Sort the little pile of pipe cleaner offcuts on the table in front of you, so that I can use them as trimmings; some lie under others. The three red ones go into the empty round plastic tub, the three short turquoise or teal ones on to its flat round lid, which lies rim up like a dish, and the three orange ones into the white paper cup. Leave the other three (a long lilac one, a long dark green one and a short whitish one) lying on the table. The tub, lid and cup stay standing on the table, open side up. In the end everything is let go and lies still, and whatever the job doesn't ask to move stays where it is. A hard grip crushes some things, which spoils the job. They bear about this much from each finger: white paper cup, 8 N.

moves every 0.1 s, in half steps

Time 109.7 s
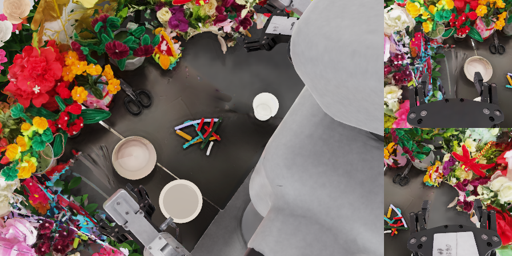C574 R534757382427556540547498588070e647691319 L470758293441556559571500571070e559690200

L506508510487508501460
L513518520472516504460
L519520538470522505460
L524524546470522505478
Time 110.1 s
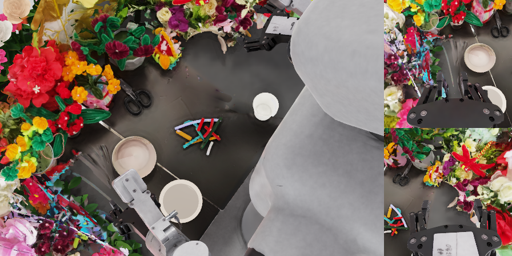C574 R534757382427556540547498588070e647691319 L473763296446566553578515561024e554694201

L526528550472524504490
L528528553473524502500
L528530549471526502500
L529530550472526501500
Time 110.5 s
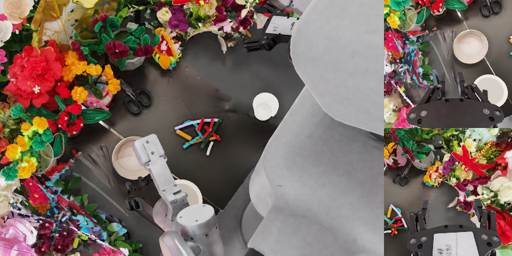C574 R534757382427556540547498588070e647691319 L479770304454576545586527542019e543704205

L526530550472528501500
L526532550472528501500
L524530551475530501500
L524530551476530499500
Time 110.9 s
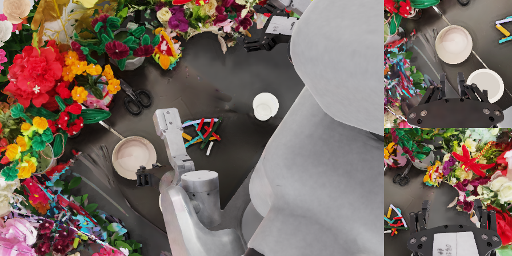C574 R534757382427556540547498588070e647691319 L485777313463585537593532519019e530712213

L522530547476530499500
L521530548476532499500
L522532547476532499500
L532536548475530494500e501530582
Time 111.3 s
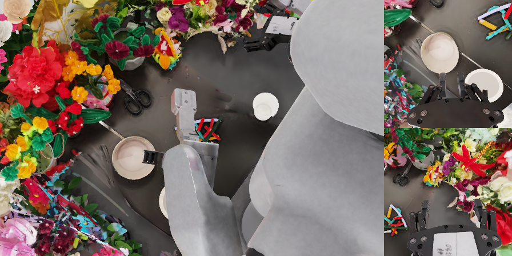C574 R534757382427556540547498588070e647691319 L488782320470591530594533495019e522718224

L533536550476530491500
L529532550479532492500
L520532547480532494500
L518534545480534494500
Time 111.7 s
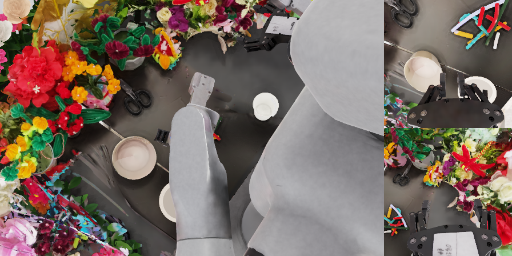C574 R534757382427556540547498588070e647691319 L496791329483597518592522467019e512721240

L516536542481534495500e470502573
L513536537482532494500e489502566
L516526523489518493500
L504522518492514495500
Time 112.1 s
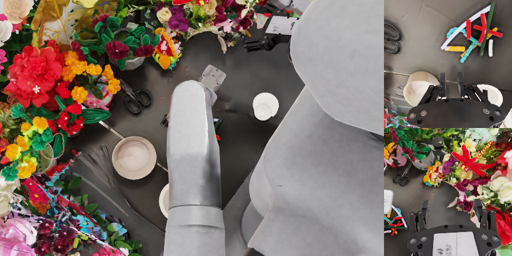C574 R534757382427556540547498588070e647691319 L499797335490599510585514449019e507721251

L509524515492518495500
L508524514492516495500
L506518510492512495500
L505514508493510497500e480492524
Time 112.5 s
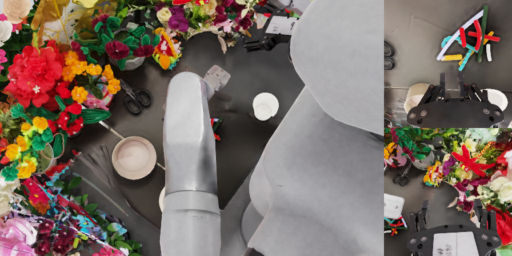C574 R534757382427556540547498588070e647691319 L501801337495600506580508440019e506720256

L505512508495512496500e474490523
L500512507493516497500
L499512506492516495500
L503510508492516495500
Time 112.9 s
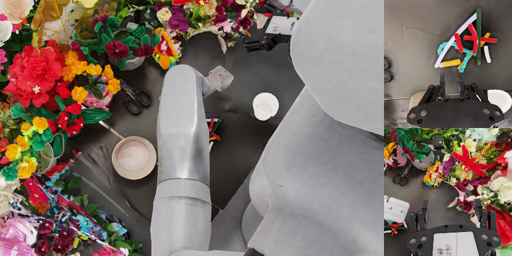C574 R534757382427556540547498588070e647691319 L501804338499600502573502432019e501718261

L501508506495512496500
L500504504496550498500e448476518
L500502500497592499500e423464517
L482500497501610506500
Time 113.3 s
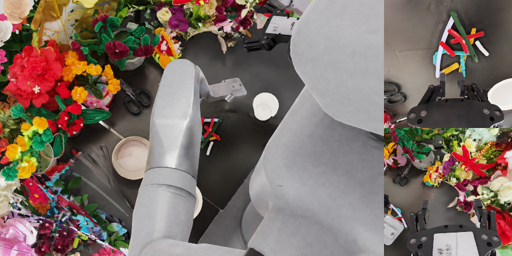C574 R534757382427556540547498588070e647691319 L503804339501600500536500407019e493714265

L486500497500610504500
L492498498499610503500
L493498500499610503500e445454529
L489500497499592503500e452456530
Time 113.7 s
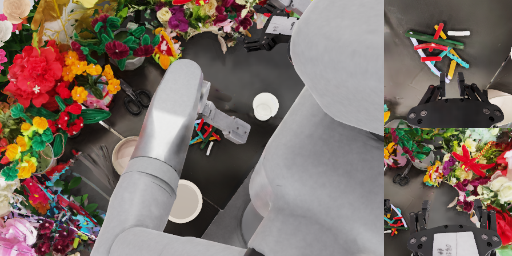C574 R534757382427556540547498588070e647691319 L503804339502600500460501409019e483707269

L485500498500574504500
L490500499499540503500
L494502499499512503500
hold
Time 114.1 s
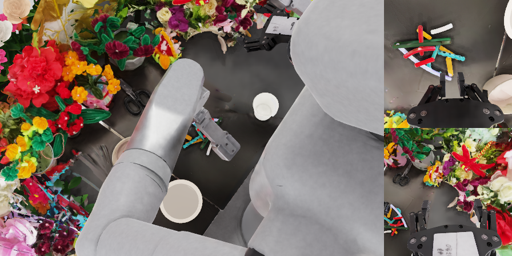C574 R534757382427556540547498588070e647691319 L502804339500600500438500421019e480703271

hold
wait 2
L500514500
L500526500
L503530498
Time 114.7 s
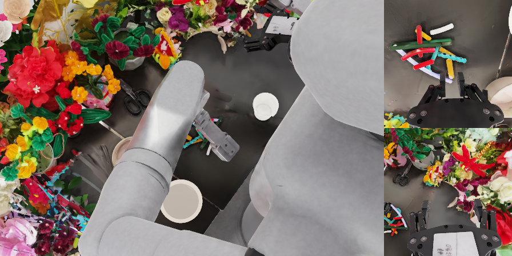C574 R534757382427556540547498588070e647691319 L501807340499600500438500421019e481704272

L503524498
L503516498
L501514497
L502514499
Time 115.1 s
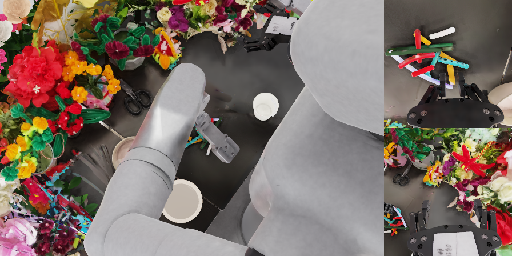C574 R534757382427556540547498588070e647691319 L502810340499600500438500421018e482705273

L502516499
L502512496
L501512494
L501514494
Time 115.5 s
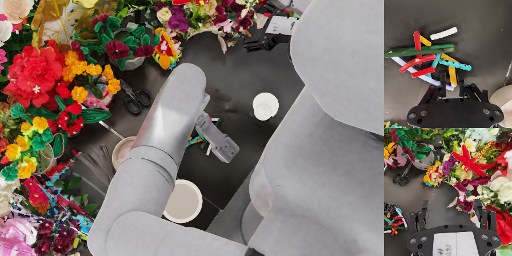C574 R534757382427556540547498588070e647691319 L502812340499600501438500422017e483705274

L501512494
L501508490
L501506490
L502506487
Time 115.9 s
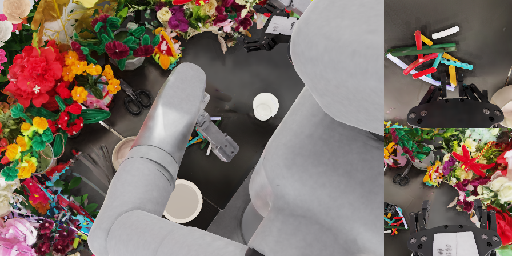C574 R534757382427556540547498588070e647691319 L502812341499600501438500422016e483705274

L502508487
L502508487
L500508488
L500508488
L502506487
L502506487
L502510487496498498489
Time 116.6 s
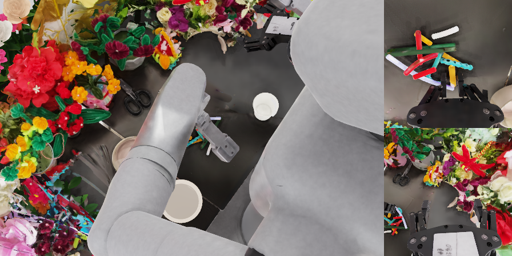C574 R534757382427556540547498588070e647691319 L502812341500600501438501422014e483705274

L500514486496498498489
L500512488497500499494
L500508493
L500508493
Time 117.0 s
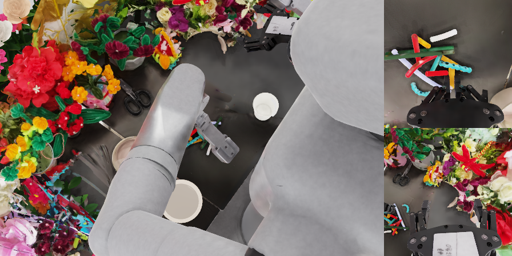C574 R534757382427556540547498588070e647691319 L502813340500600500438500422006e484705274

L500508493
L500508493
L499496491
L499486491
L501472494
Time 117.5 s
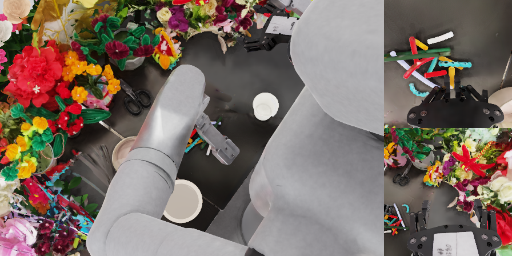C574 R534757382427556540547498588070e647691319 L502811338500600499438499422006e483705273

L505460504
L510454508
L514456508
L509474506
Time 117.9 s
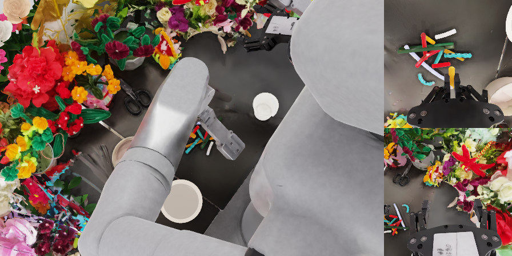C574 R534757382427556540547498588070e647691319 L504804339500600499438499422006e480704272

L502490503
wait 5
L498498501500500500505
L500500500
hold
hold
hold
L526492508503496498500
L550482516505492497500
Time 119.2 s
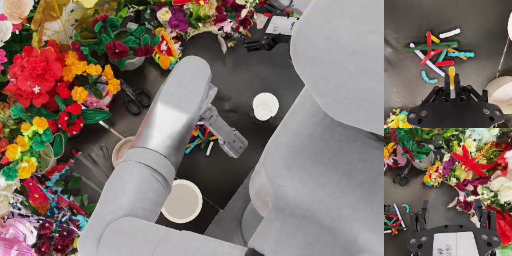C574 R534757382427556540547498588070e647691319 L507802340500600501440501420006e481704272

L570478522504492495500
L576478524504494495500
L576478524504494495500e515498528
L549486514e501490525
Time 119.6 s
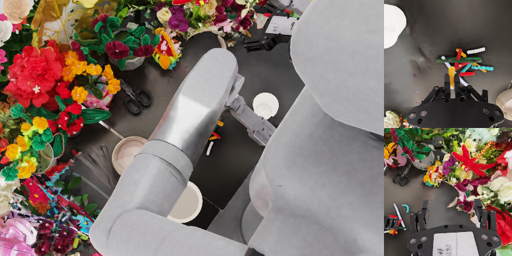C574 R534757382427556540547498588070e647691319 L520798344504600503445505417006e484705275

L544490518504498500500
L555492517504496500500
L579492521502496496500
L552496512e517498527
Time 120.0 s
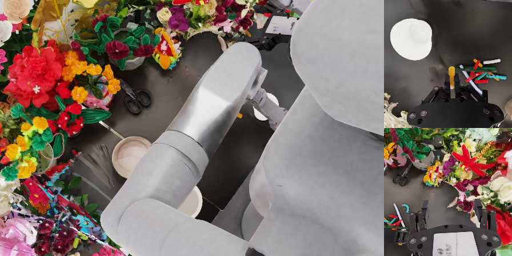C574 R534757382427556540547498588070e647691319 L531796348505600506448507415006e488706280

L545500512502498499500e514494527
L542502514503496501500
L554500516
L544502510501498497500
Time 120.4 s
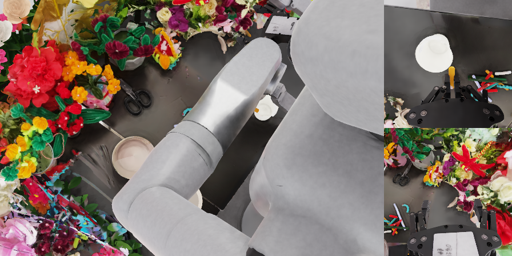C574 R534757382427556540547498588070e647691319 L540796351506600507450509414006e492706284

L533502508
L526504508502496499500
L523502507
L520502502502498499500e503494512
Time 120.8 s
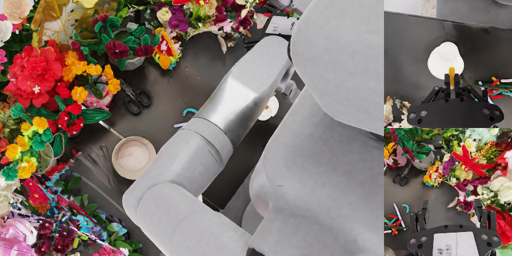C574 R534757382427556540547498588070e647691319 L545796352507599508452510413006e496707285

L517502501e500492512
L510502505502498499500
L513500506
L514502503
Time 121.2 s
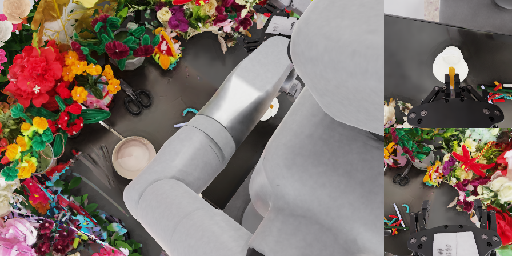C574 R534757382427556540547498588070e647691319 L547796353507599509453512412006e496706287

L512500504
L506502501
hold
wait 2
L500512500500498500500
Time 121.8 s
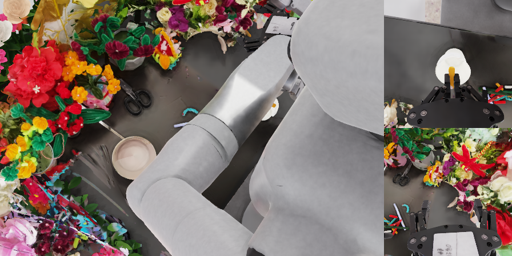C574 R534757382427556540547498588070e647691319 L548796354508599509454512412006e497706287

L501522502
L502524499
L501514497
L501512497
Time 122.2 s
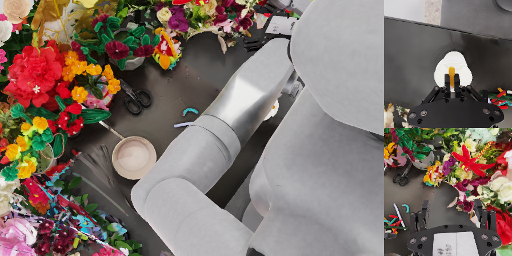C574 R534757382427556540547498588070e647691319 L548800354507599510454512412006e499707287

L500512500
L502514499
L502514499
L502514499
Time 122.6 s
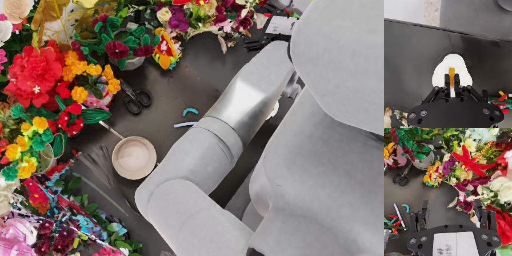C574 R534757382427556540547498588070e647691319 L548803354507599509454512412006e500708287

L501510502
L503504501500500500514
L503502498500500500511
L503500501500500500508
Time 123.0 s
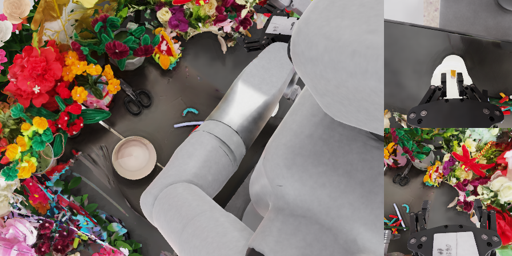C574 R534757382427556540547498588070e647691319 L548804354507599510453512412016e502710286

hold
Le493494504
Le492492505
Le492492505
Le492492505
L498474501
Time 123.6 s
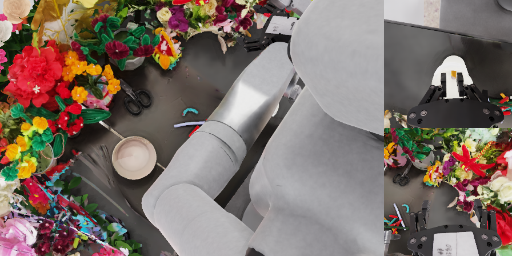C574 R534757382427556540547498588070e647691319 L548803353507599509454511412016e502710285

L497448499
L470452505500488500500
L441472504497478499500
L434484501496476500500
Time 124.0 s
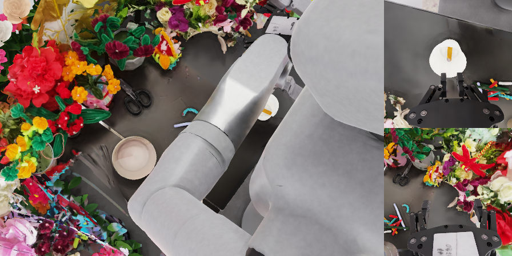C574 R534757382427556540547498588070e647691319 L541796354506600508462510408016e496708284

L433490502496478500507
L430496501496476500507e462480495
L423500501497476502505e458478498
L418502501496478505500
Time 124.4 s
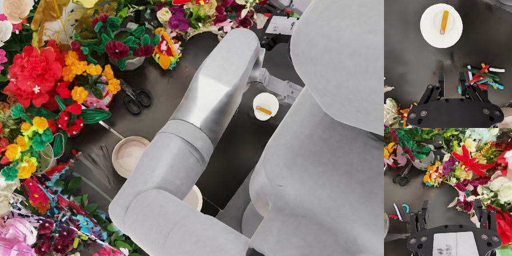C574 R534757382427556540547498588070e647691319 L528795354505600506478507403022e490706283

L419502498495476503500
L423500501497476502500
L432512500497476502500
L445524499497478502500e485486507
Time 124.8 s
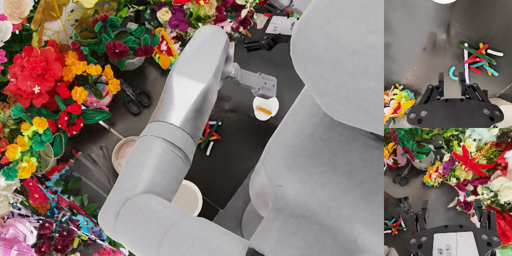C574 R534757382427556540547498588070e647691319 L515796354504600504494504400022e487704281

L454526498497482502500e489484512
L457520499496488505500
L474514500498490504500
L484514501498490501500
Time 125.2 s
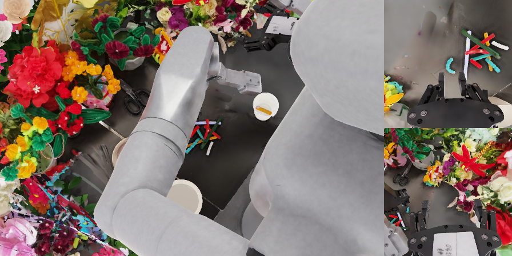C574 R534757382427556540547498588070e647691319 L508800354501600502503502400022e486703283

L488514500498488501500
L490514499498488501500
L496514500500490500500e501494509
L496514500500490500500e499494510
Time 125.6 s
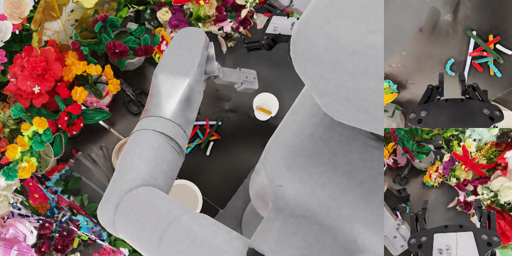C574 R534757382427556540547498588070e647691319 L507803354501600501511501401022e487703284

L487512498498492504500
L489512497497492502500
L496508498
hold
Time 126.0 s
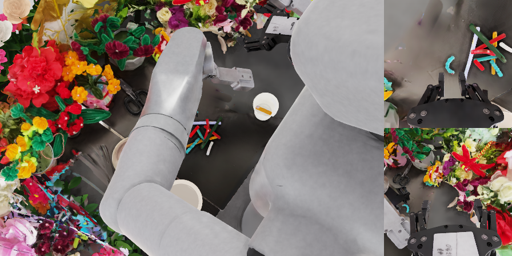C574 R534757382427556540547498588070e647691319 L505804353500600500515500401022e488703285

hold
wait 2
L500522500
L500544500
L502544496
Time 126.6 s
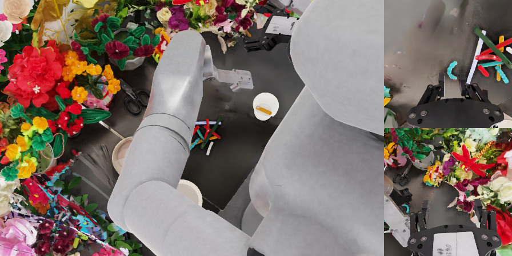C574 R534757382427556540547498588070e647691319 L505809354500600500516500401022e491704286

L501532494
L501518497
L501514497
L501510497500502500483
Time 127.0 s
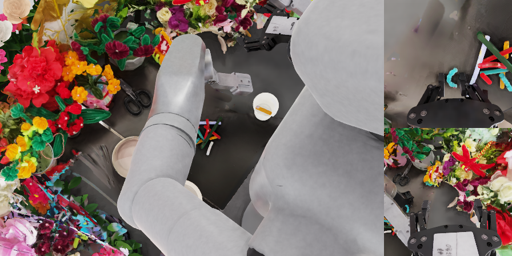C574 R534757382427556540547498588070e647691319 L505813354500600500516500401019e493705287

L501506497500502500483
L499504498500500500489
L498502497500500500493
L498502497500500500493
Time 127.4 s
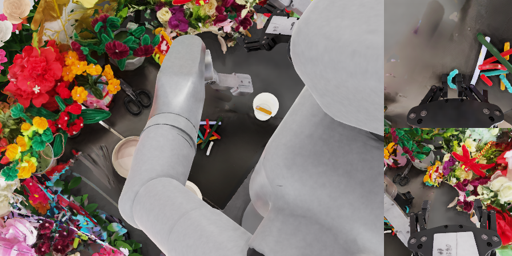C574 R534757382427556540547498588070e647691319 L505813354501600501515500401013e493705287

L498502497500500500493
L498502497
L498492497
L498482497
L499468498
L499460498
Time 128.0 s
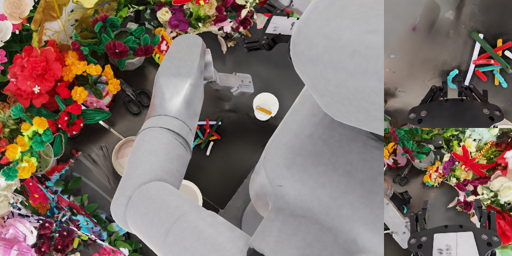C574 R534757382427556540547498588070e647691319 L506809353501600500516500401013e491704285

L496458493
L495460489
L496474493
L497488499
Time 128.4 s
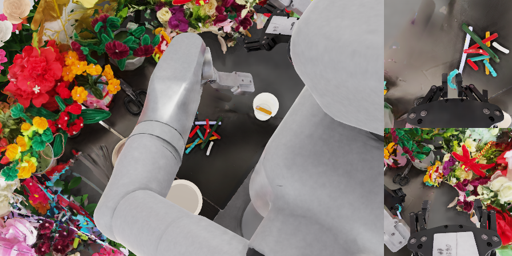C574 R534757382427556540547498588070e647691319 L505804351501600500516500401013e486703282

L498496501
hold
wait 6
L496502474
L493504448
